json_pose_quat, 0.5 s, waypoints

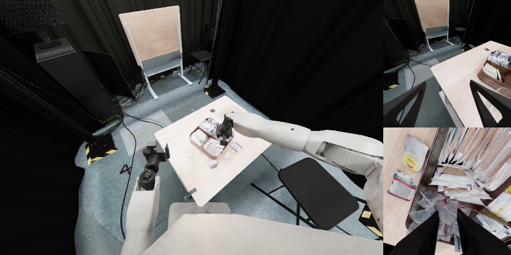R 562 -150 63, 1 0 -100, 20 98 1, 34. L 449 249 171, 93 1 -36, 2 -100 2, 89. Base. Camera 160 58 771, 57 0 -82, 0 -100 -1
{"right": {"position": [0.562, -0.150, 0.063], "rotation": [0.004, 0.102, 0.995, 0.003], "gripper": 0.034}, "left": {"position": [0.449, 0.249, 0.171], "rotation": [0.001, 0.823, 0.013, 0.568], "gripper": 0.089}, "base": [0.000, 0.000, 0.000]}

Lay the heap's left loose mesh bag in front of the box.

{"right": {"position": [0.560, -0.150, 0.060], "rotation": [0.002, 0.098, 0.995, 0.002], "gripper": 0.027}}
